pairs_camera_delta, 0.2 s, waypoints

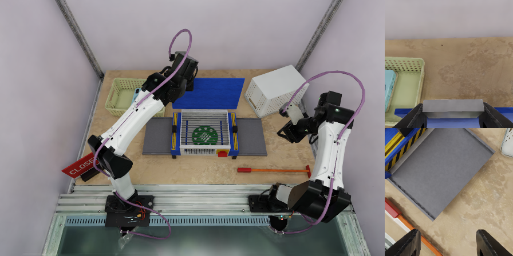R 355 7 820, -31 11 94, 76 -57 32, 43. L -46 -196 806, 2 -42 91, 100 0 -2, 40. Camera 949, -1 -50 -87

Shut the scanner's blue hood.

R: rotation rx=+0.1 ry=+0.0 rz=+0.0 grip=+1 | L: position x=-8 y=+45 z=-21 rotation rx=-0.6 ry=-0.5 rz=-2.6 grip=-4
